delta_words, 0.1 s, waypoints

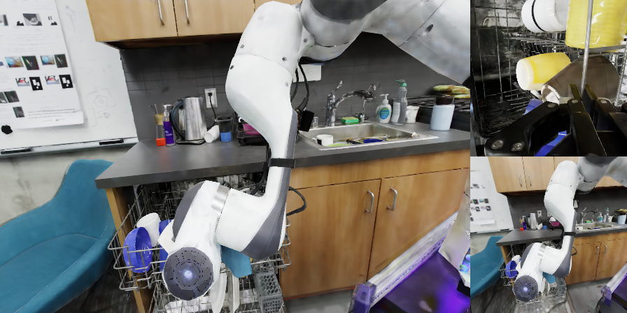R -111 425 523, -9 54 84, 7 84 -53, 9. Camera 306, -2 32 95, 100 7 0

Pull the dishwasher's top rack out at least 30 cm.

R right 8 up 1 near 53 tipnear 1 cw 1 close 9
